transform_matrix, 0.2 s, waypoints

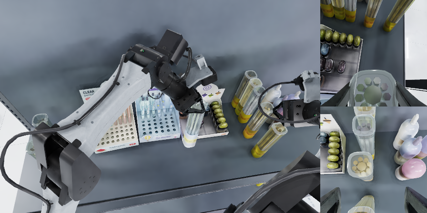R 255 -452 215, 65 0 -76, -4 -100 -3, 67. L 312 -203 222, -10 -67 -73, -97 -11 23, 42. Camera -25 -35 708, 58 -10 -81, -17 -99 0
right matrix: 0.763 -0.040 0.645 0.255 -0.048 -0.999 -0.005 -0.452 0.645 -0.028 -0.764 0.215; gripper: 0.067
left matrix: 0.234 -0.967 -0.097 0.312 -0.731 -0.110 -0.673 -0.203 0.640 0.229 -0.733 0.222; gripper: 0.042

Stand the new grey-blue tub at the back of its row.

right matrix: 0.791 0.000 0.612 0.191 -0.022 -0.999 0.029 -0.436 0.611 -0.037 -0.791 0.198
left matrix: 0.413 -0.911 0.007 0.322 -0.690 -0.318 -0.650 -0.120 0.595 0.263 -0.760 0.273; gripper: 0.000
